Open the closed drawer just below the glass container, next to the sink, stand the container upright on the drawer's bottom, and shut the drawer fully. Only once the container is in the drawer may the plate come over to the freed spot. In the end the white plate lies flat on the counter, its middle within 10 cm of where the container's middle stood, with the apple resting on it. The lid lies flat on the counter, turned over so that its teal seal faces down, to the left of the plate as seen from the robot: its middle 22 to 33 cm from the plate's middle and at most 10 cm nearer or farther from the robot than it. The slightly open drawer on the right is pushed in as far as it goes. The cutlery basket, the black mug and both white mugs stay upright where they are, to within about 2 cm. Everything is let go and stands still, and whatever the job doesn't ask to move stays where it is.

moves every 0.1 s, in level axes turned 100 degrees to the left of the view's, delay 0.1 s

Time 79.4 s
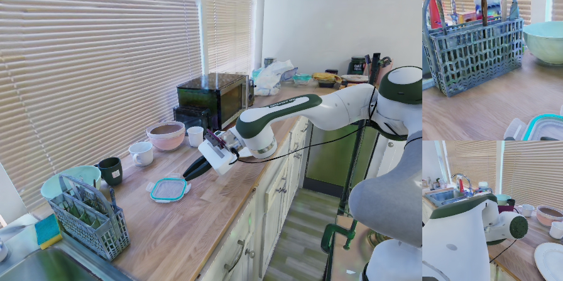C529 R504594402481546587598508517021e460531252

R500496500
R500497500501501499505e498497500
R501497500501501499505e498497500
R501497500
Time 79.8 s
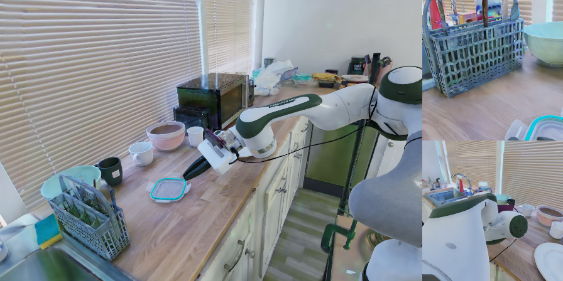C529 R504594402481546587598508517014e460531252

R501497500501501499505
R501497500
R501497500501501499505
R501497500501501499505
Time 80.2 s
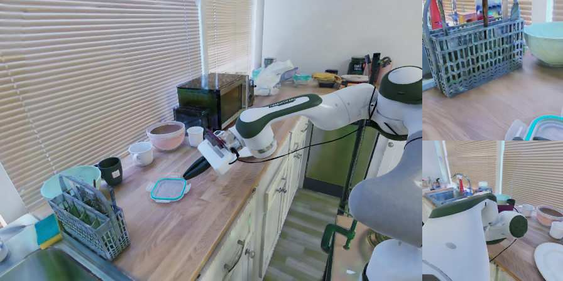C529 R504594402481546587598508517007e460531252

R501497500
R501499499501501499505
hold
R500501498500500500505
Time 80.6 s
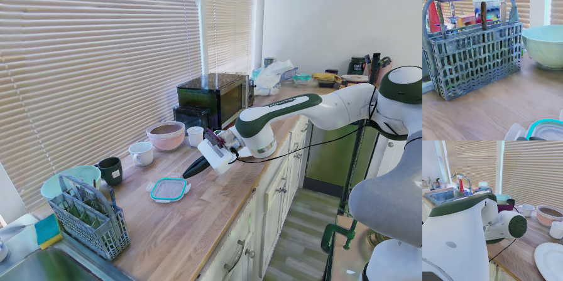C529 R504593403482545588598507516001e460531252

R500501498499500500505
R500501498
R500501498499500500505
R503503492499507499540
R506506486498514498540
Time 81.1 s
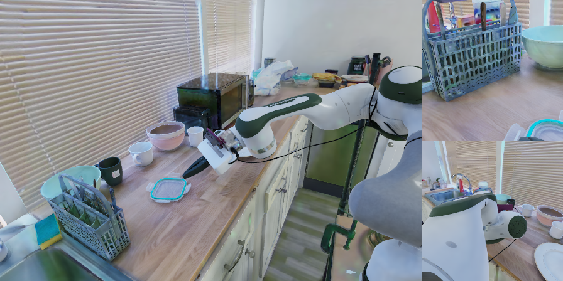C529 R505593403483544588599507515012e459531252

R507509480497520497540
R505510476496522497540
R504511475495524497535
R504511476495523498519
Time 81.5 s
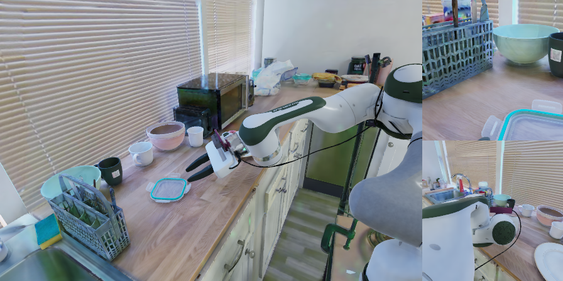C529 R509596397508546589599502490077e457528251

R502508483496517499505
R501509488497512500500
R502509491497509501500
R503510494498507501500
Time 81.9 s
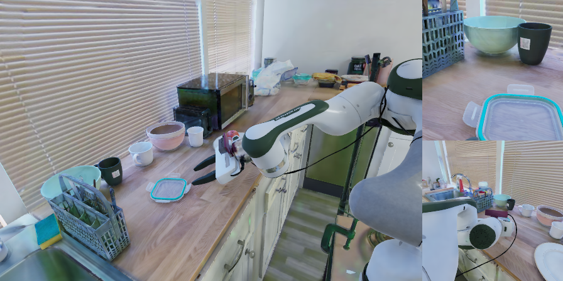C529 R509599393519547586598500478079e456526251

R503511496499506501500
R503511498499506501500
R502511499499505501500
R502510501500505501500
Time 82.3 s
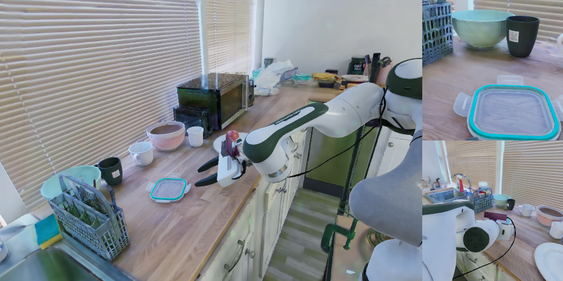C529 R510602390525549584596498473079e456526252

R501508502500504502500
R501505503500503502500
R500502504
R500501505
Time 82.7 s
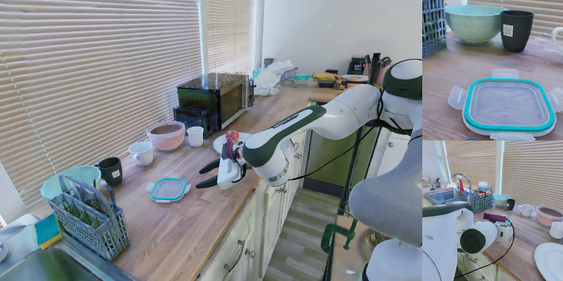C529 R510603390527549583595498470079e457526253

R500501505
R500501505
R500501505
R500501504
R500501504
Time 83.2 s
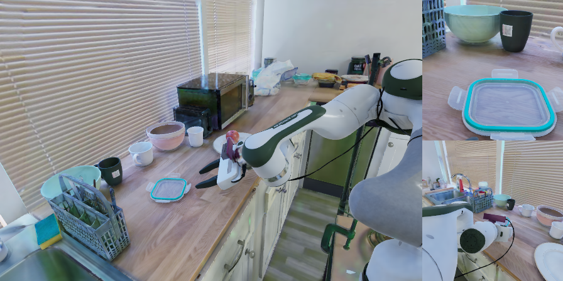C529 R510603390527549583595499470079e458526253

R501500503
R502500502
R503500501
R503500501
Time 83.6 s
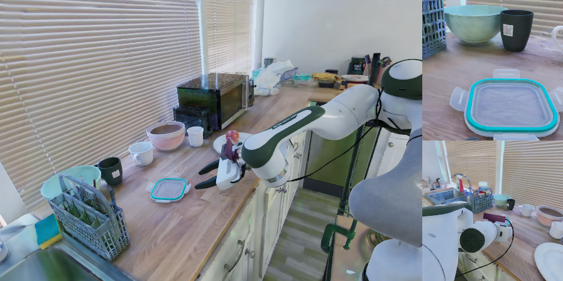C529 R509604391527549583595499469079e458526254

R504511509
R506520515
R506520516
R508519521
R509516521
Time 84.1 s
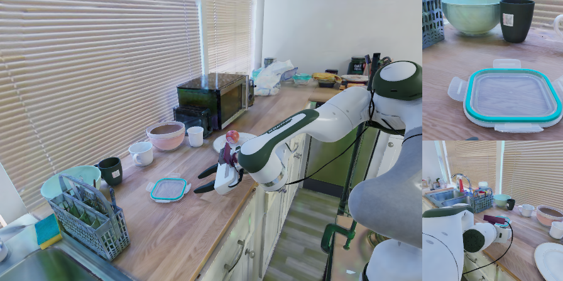C529 R510610393527552581595499469079e462528258

R510515520503500499500
R509513518504500499500
R508510518504499499500
R507507517504498499500
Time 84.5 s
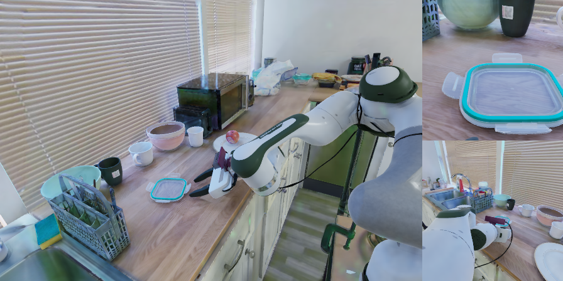C529 R511613397528552581595500467079e465531262

R508505516503498499500
R508503515503498499500
R507504515503498498500
R506504515502498499500
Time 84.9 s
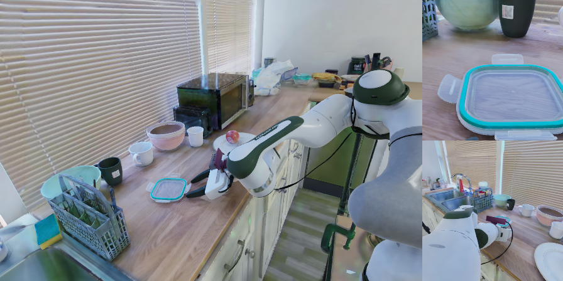C529 R513614400528551581595500468079e467533265

R504504512502498499500e508513506
R504504510
R503503507
R503503506
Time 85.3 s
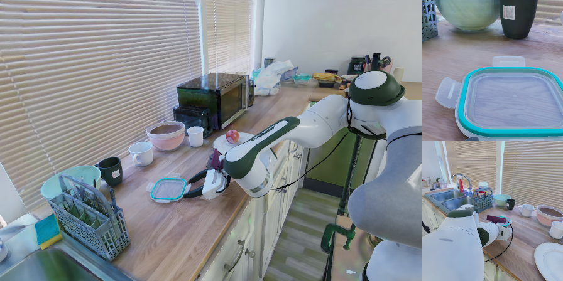C529 R513614402528551581595500468079e468533266

R502503505
R502503505
R502503505
R502503505
R502502507
R502502509
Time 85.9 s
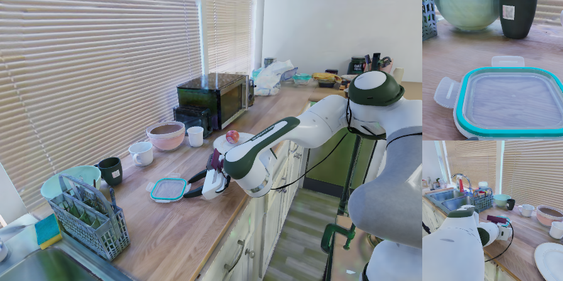C529 R513615402528551582595499468079e468534266

R502502508
R501502506
R501502504501499500495
R500502503501499500495
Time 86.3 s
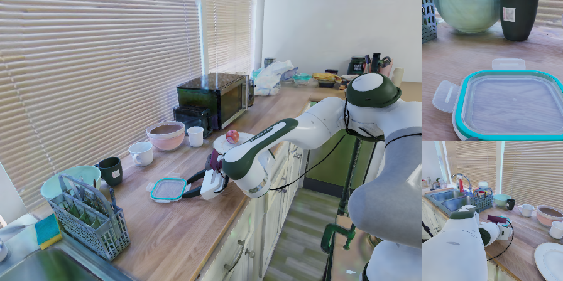C529 R514615403528550582595500468076e469535267

R500502502501499500490
R499502502501499500490
R499502502501499500490
R499502502501499500490
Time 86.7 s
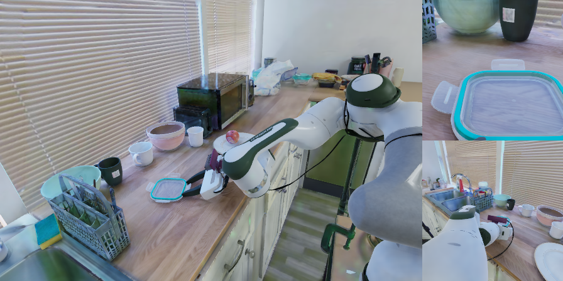C529 R514615403528549582595500468064e469536267

R499502502501499500490
R499502502500499500490
R499502501500499500490
R499502501500499500490
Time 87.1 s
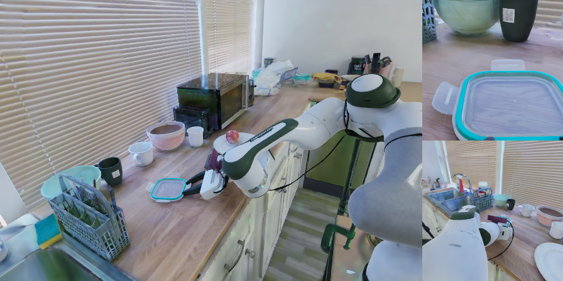C529 R514615403528549582595500468050e469536267

R499502501500499500490
R499502501500499500495
R499502501500499500495
R499502501500499500495
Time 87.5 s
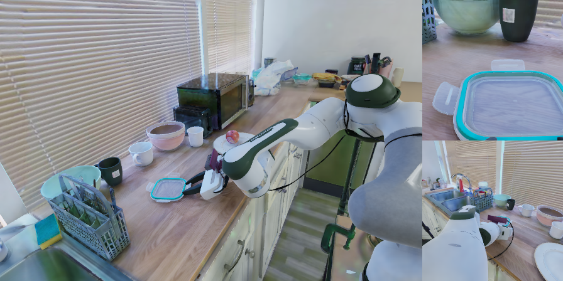C529 R514615403528549582595500468050e469536267

R499502501500499500505
R499502501
R499502501
R499502501
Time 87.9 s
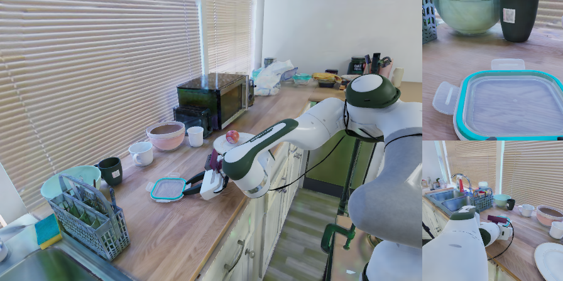C529 R514615403528549583595499469050e469536267

R499502501
R499502501
R499502500
R499502500
R499502500
R499502500
R499497500
R499493499
R499488499
R499484499
R499484499
R500484498
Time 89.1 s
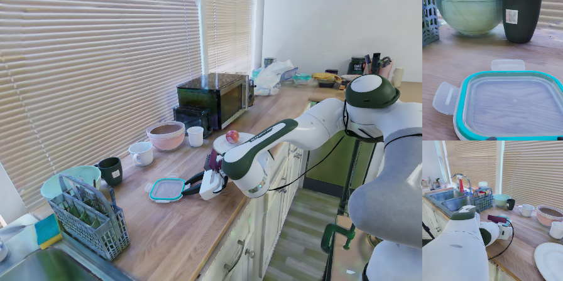C529 R514614405526549583595500470050e469536267

R501486496
R501488495
R501488495
R501488495
R501488495
R501488495
R501479495
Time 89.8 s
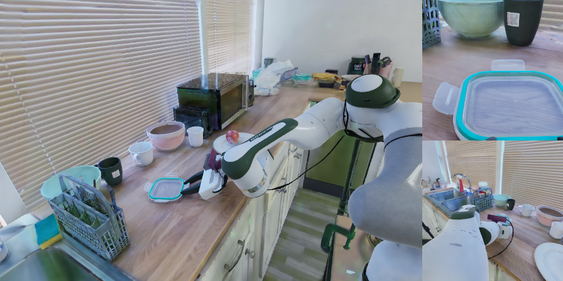C529 R514613405526548583595500470050e469535267

R501471495
R499466495
R497466494
R492468494498498501500
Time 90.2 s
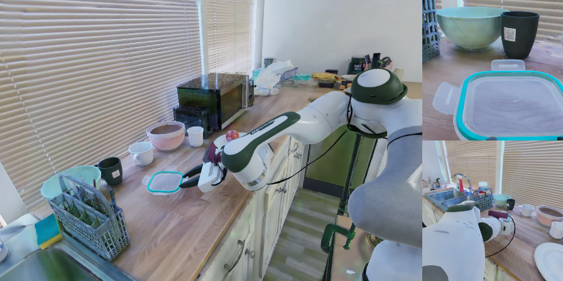C529 R515604405527547584595499470050e466530266

R489470493499495501500
R486475491499491502500
R484479490500488502500
R483483490501486502500
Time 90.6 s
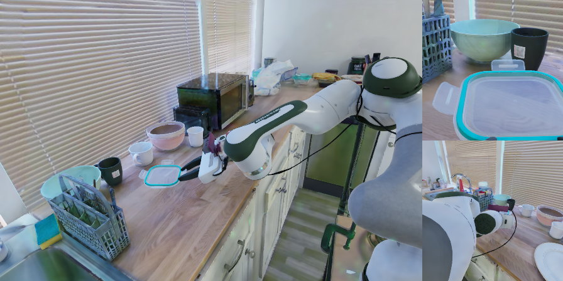C529 R512596405518548586598501479050e462524262

R483485491502484501500
R483485493503483500500
R485483495504483499500
R487480497505483499500
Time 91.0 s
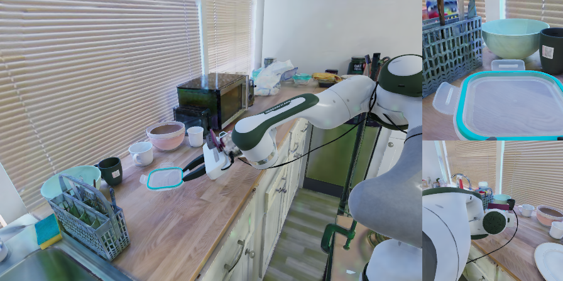C529 R506594403502549587600504495050e458523256

R489478499507483499500
R490477500507482499500
R491476500508482499500
R492476500508483499500e506529483
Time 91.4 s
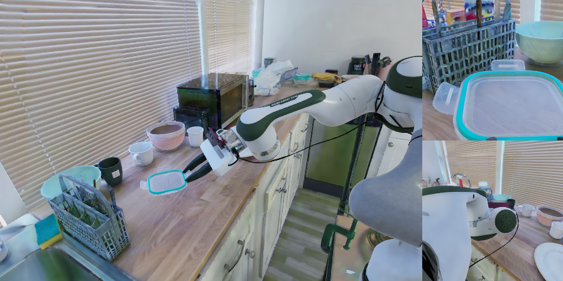C529 R500591402485548586599506514050e457525252

R492476500509483499500
R492476500509483499500
R492475499509483500500
R492475499509483500500
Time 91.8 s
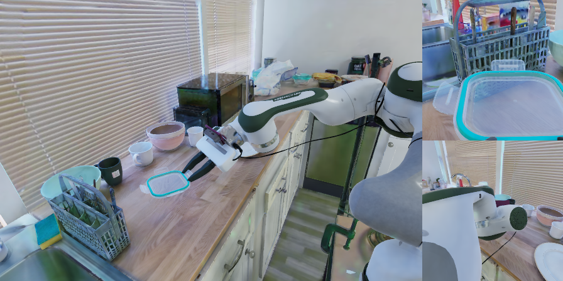C529 R496588401469546583595507531050e458529250

R493475500509483499500
R493476501509483499500
R493477503509482499500
R493478504509482500500
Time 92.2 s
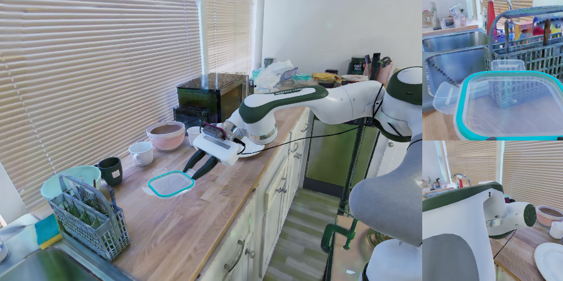C529 R491583399454543578588508548050e459533250

R493479504509482500500
R494479504509483500500
R494479504509483500500
R494479503509483500500
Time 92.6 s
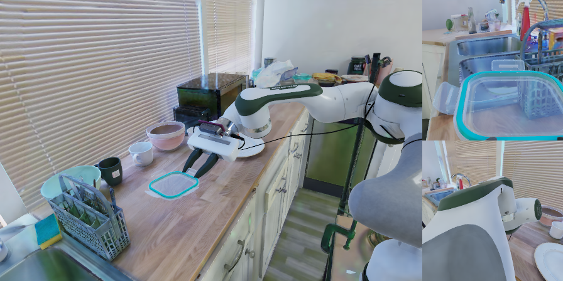C529 R485579399438539568576508565050e463535254

R494480503509483500500
R494481503509483500500
R494481503509483500500
R494482503509483501500
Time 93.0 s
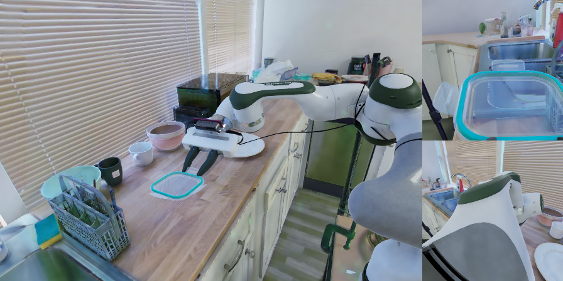C529 R481575398427537558564507576050e466537258

R495482503510483501500
R495482502510483501500
R495483502510483501500
R499487503509488501500
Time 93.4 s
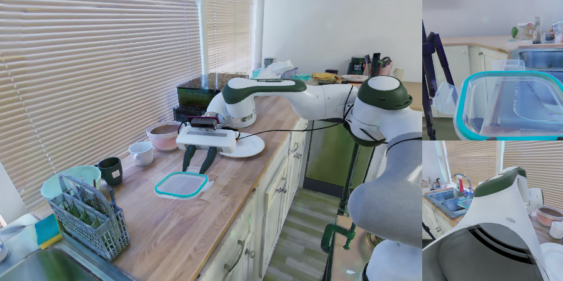C529 R477571397418535545550506587050e469539264

R504491505508493501500
R507495505507497501500
R508497503507499501500
R508498502507500501500
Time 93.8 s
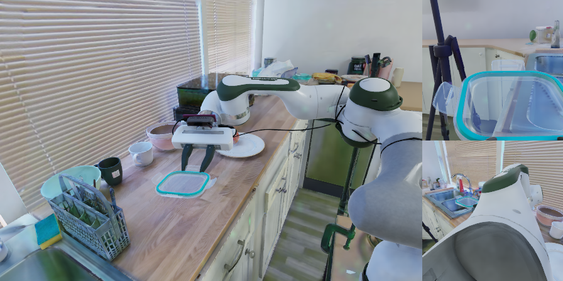C529 R476570397415534540544505589050e471540268

R507498503507500501500
R507498503507500500500
R506498503506500500500
R506498503506500500500
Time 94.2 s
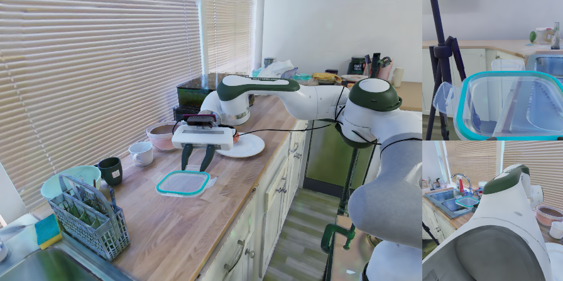C529 R476570397415534540544505590050e471540268

R506498503506500500500
R506498503506500500500
R506498503498503504500
R505498503489506509500
R504498503475511515500
R502498503465515520500
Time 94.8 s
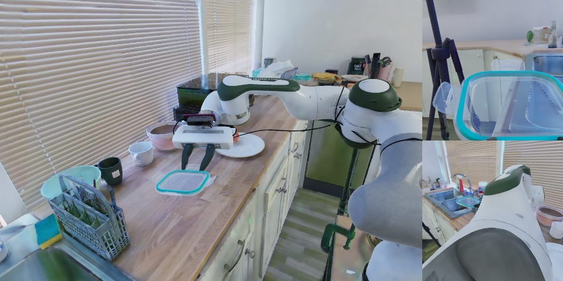C529 R478570397415533541548515587050e471540268

R502497503456517523500
R502498503450519524500
R502497502447519524500
R502497502445520524500
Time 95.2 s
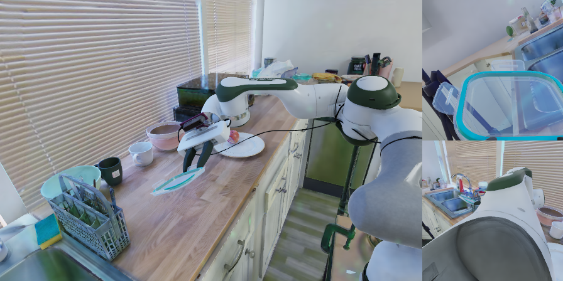C529 R477570398414528541549567556050e470534271

R503498501444520523500e479443526
R503499501444520523500e477445528
R503499501444520523500
R503499501444520523500
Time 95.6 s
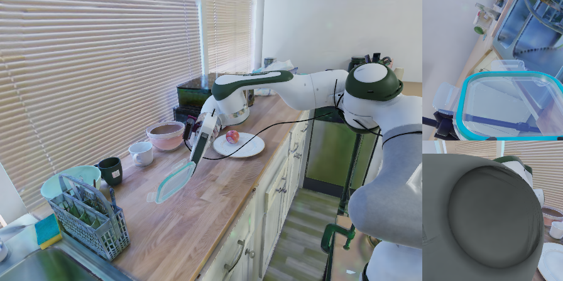C529 R477570398413529541536593511050e467525275

R503498501444521523500
R503498501444521524500
R503498500444521524500
R503499500444521525500
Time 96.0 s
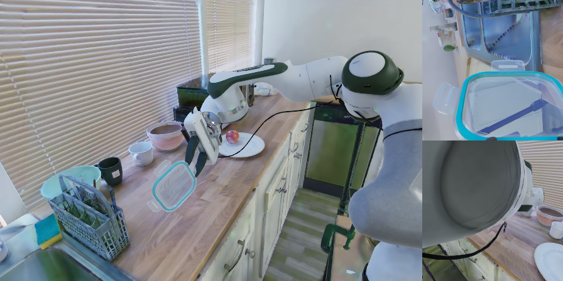C529 R477570398414530540506586449050e462516282

R503499501445521525500
R503498501445522525500e480473527
R503498501447521524500e480475526
R502498500448520523500
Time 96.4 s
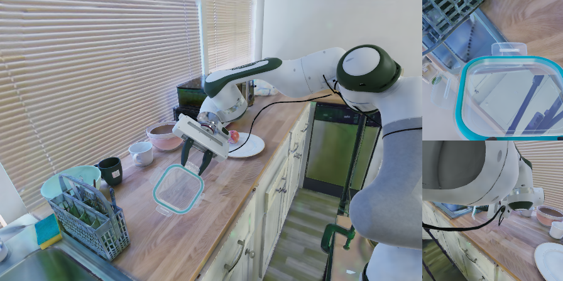C529 R478570398414530540476546414050e459511288

R502497500453519521500
R501496500457518519500
R489498508470513514500
R477499516482509509500
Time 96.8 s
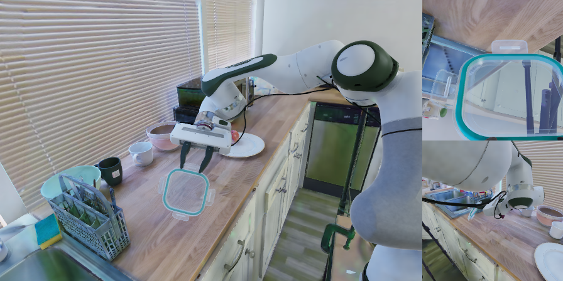C529 R477569399414531540460508409050e456508292

R470502520490506505500
R463506524493505503500
R461508527495505501500
R463508525496506501500
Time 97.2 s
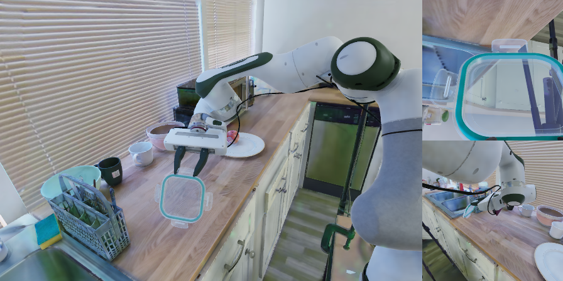C529 R467568406413530538461503408050e453505295

R462508526496506501500
R462509526496506501500
R465509524496506500500e476481513
R464510524496506500500e476482514
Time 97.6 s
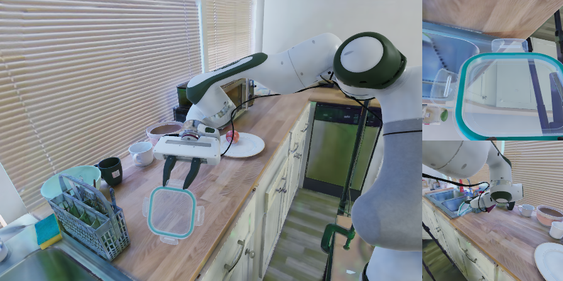C529 R457569413412530538461502408050e450502298

R463510525497506500500
R466510523497506499500
R465511523497506499500
R464512522498506499500
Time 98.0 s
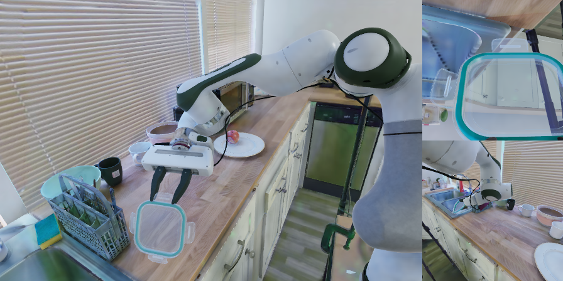C529 R445569420412530538461501408050e447500302

R471511517498506499500
R473514515498506499500
R478515512498506499500
R480515511498505500500
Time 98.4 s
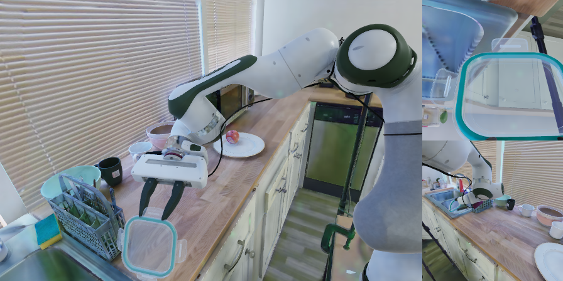C529 R435571426413531538460501408050e444498305

R485514508498505500500
R491516505499505500500
R497517503499506500500
R500518502499506500500
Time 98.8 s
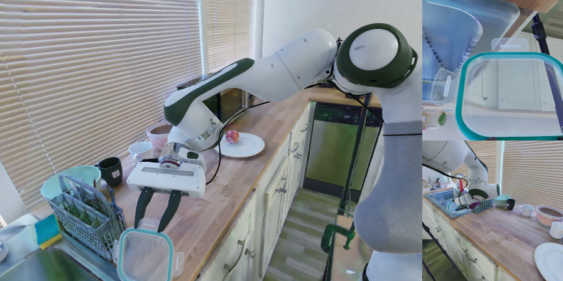C529 R432574427413531538460501408050e443498306

R501518502499505501500
R502517502499505501500
R502518503499505501500e500501504
R502518503499505501500
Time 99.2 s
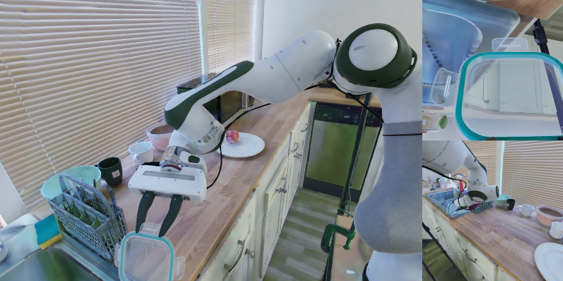C529 R432577427413532538460501408050e444498306

R502516503499505501500
R502512503499505502500
R502509504499505502500
R502508504499505502500
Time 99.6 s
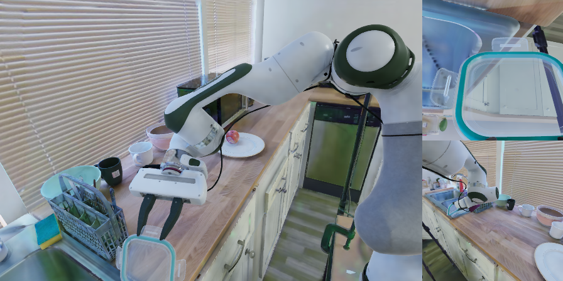C529 R432578427414533538460501408050e444498307

R502508504500505502500
R502508504500505502500
R502508504499505502500
R502508503499505502500
R502508503499505502500
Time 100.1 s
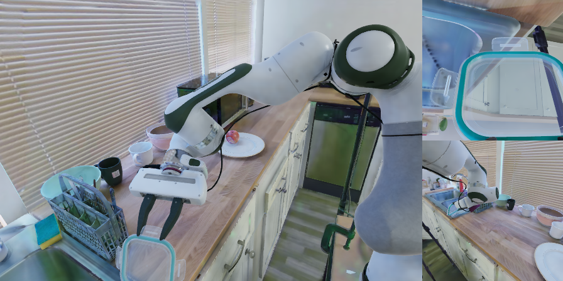C529 R432578427414532538460501408050e444498306

R513508498499505502500
R524508493499505502500
R534508488499504502500
R539507484500503502500
R540510481500502502500
